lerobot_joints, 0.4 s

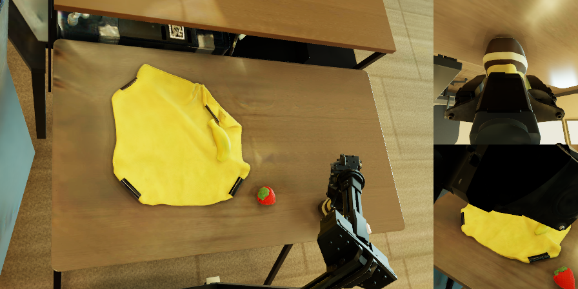R joints -46 36 -3 -43 70 -61, 191 -350 42, -54 -38 -75, 57 -82 0, 51. Camera 150 249 721, 26 -41 -88, -12 -91 39
{"j1.pos": -46.0, "j2.pos": 36.3, "j3.pos": -3.5, "j4.pos": -42.9, "j5.pos": 69.7, "j6.pos": -60.9, "grip.pos": 98}

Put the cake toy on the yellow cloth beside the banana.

{"j1.pos": -46.2, "j2.pos": 36.5, "j3.pos": -3.3, "j4.pos": -43.2, "j5.pos": 69.5, "j6.pos": -60.8, "grip.pos": 0}
